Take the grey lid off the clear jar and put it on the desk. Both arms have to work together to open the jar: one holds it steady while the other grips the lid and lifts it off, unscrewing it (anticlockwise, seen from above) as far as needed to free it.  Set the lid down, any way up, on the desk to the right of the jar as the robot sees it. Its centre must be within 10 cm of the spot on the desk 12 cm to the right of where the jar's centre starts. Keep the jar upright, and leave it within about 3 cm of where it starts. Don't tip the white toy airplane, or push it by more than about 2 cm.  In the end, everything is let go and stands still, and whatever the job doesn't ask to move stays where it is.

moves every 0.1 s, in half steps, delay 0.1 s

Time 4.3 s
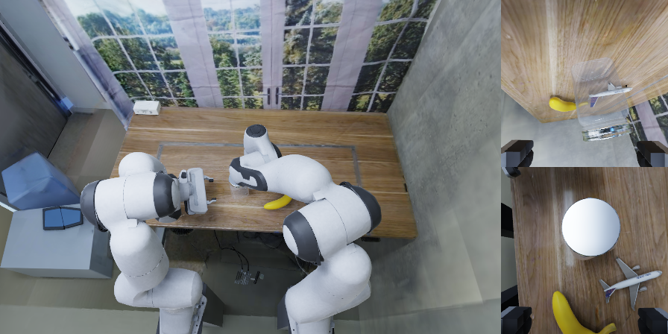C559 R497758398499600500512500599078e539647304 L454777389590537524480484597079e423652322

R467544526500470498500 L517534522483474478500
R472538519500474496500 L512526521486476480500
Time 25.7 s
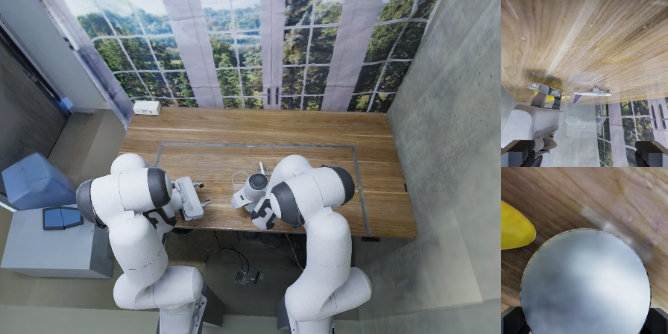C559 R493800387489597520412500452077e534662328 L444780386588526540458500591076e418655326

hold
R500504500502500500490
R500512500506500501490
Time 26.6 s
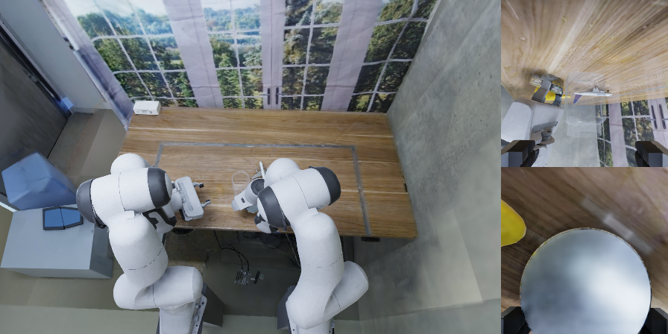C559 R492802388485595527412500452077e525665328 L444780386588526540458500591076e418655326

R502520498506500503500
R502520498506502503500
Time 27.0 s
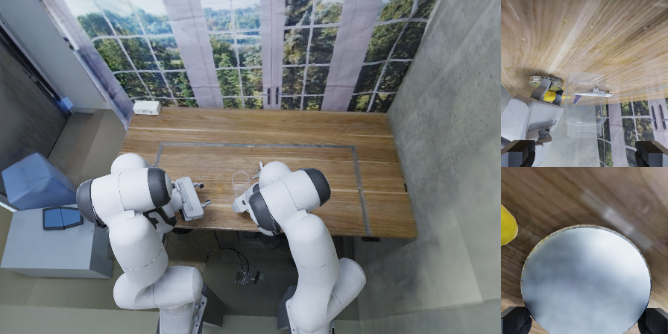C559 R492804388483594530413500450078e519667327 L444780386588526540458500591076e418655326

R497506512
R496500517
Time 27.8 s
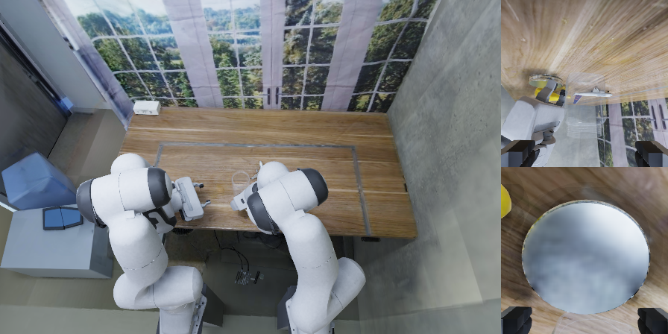C559 R490802391482593532413500451078e520667327 L444780386588526540458500591076e418655326

R520408480494504497500
R525430477
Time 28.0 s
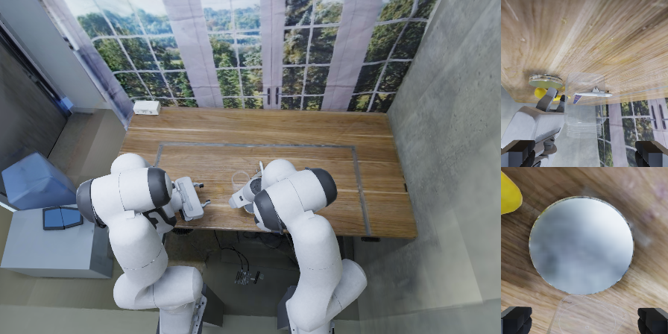C559 R489797391482593531413500451078e525663325 L444780386588526540458500591076e418655326

R527458477
R519482474
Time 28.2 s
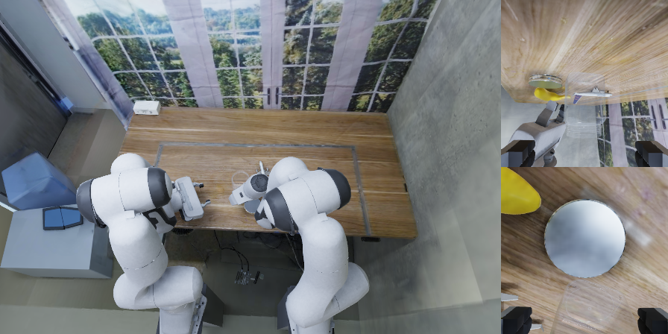C559 R490792392482593531412499452078e530659323 L444780387588526540458500591076e418655326

R513492474
R510492479
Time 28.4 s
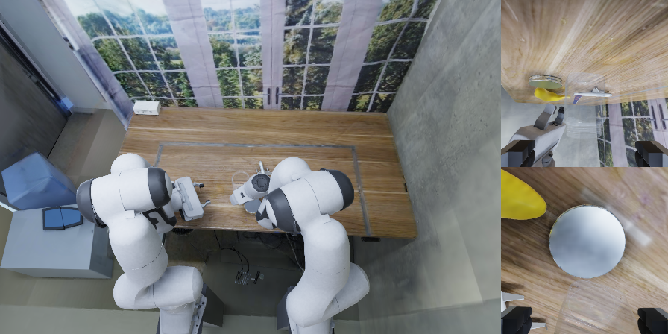C559 R491791391483594531412499452078e531658322 L444780387588526540458500591076e418655326

R510488485
R511486493
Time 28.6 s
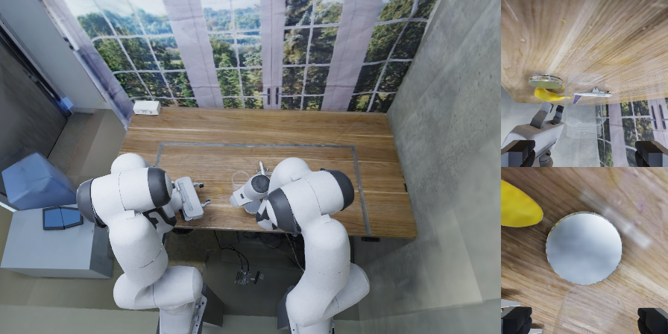C559 R491792389483594530412499452078e532658322 L444780387588526540458500591076e418655326

R510486497
R506492499
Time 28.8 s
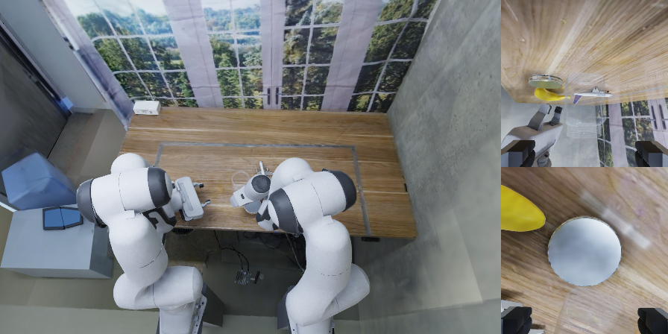C559 R492791388484594530412500452078e533657321 L444780387588526540458500591076e418655326

hold
hold
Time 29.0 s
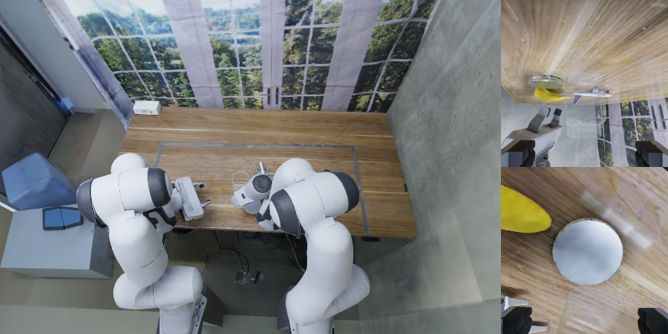C559 R493789388484594530412500452078e533656320 L444780387588526540458500591076e418655326

R496506502
R496506502
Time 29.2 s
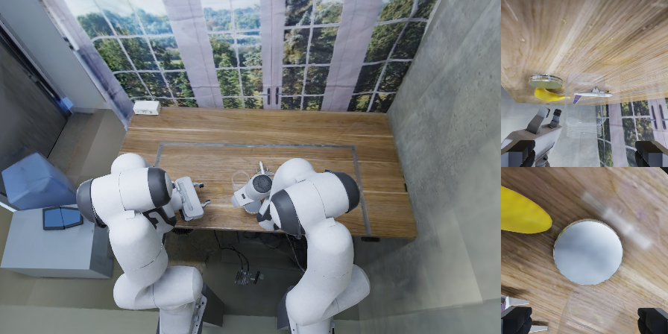C559 R493789388484594530412500452078e534656320 L444780387588526540458500591076e418655326

R496506502
R496506502
R496506502
R496506502
R496506502
R496506502
R496506502
R496504504
R498504504
R499502506
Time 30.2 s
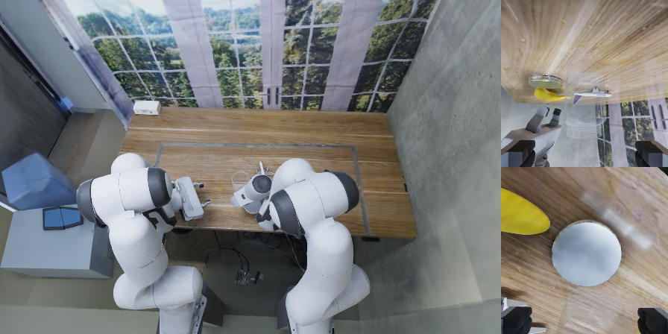C559 R492790388484594530412500452078e533656320 L444780387588526540458500591076e418655326

R499500506
R497500506
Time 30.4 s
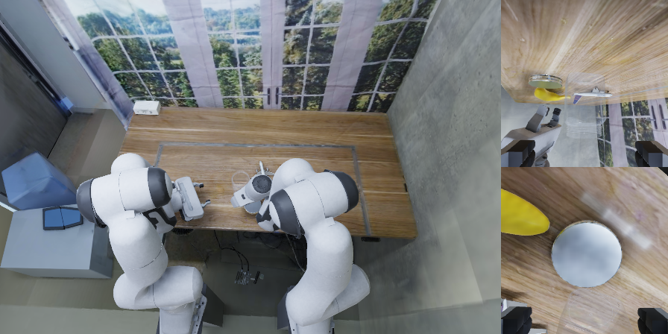C559 R492790388484594529412500452078e533657320 L444780387588526540458500591076e418655326

R498500504
hold
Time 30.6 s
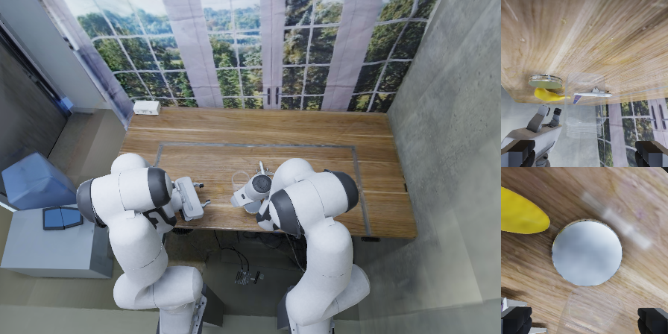C559 R492790388484594530412500452078e533657320 L444780387588526540458500591076e418655326

hold
hold
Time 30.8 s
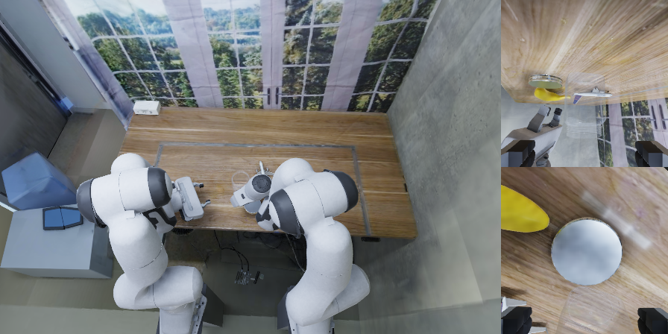C559 R492790388484594530412500452078e533657321 L444780387588526540458500591076e418655326

hold
hold
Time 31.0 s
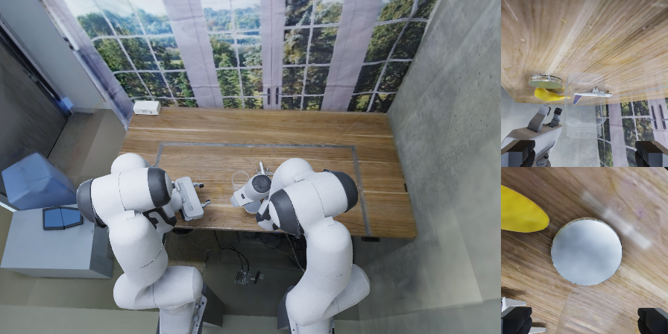C559 R492790388484594530412500452078e533657321 L444780387588526540458500591076e418655326

hold
hold
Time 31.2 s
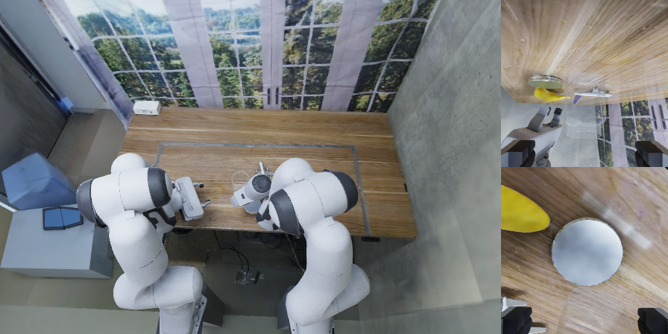C559 R492790388484594530412500452078e533657321 L444780387588526540458500591076e418655326

hold
hold
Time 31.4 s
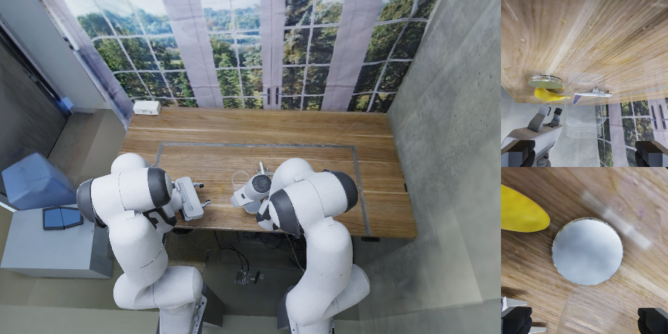C559 R492790389484594530412500452078e533657321 L444780387588526540458500591076e418655326

hold
hold
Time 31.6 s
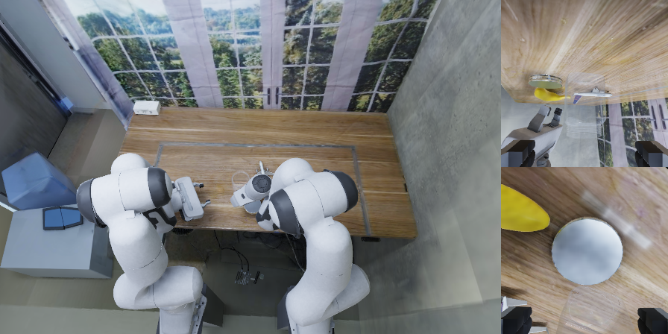C559 R492790389484594530412500452078e533657321 L444780387588526540458500591076e418655326

hold
hold
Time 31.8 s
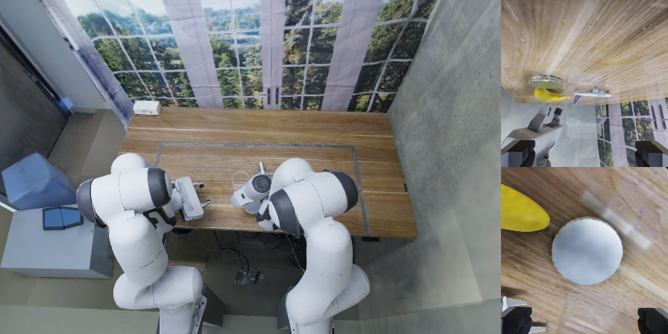C559 R492790389484594530412500452078e533657321 L444780387588526540458500591076e418655326

done
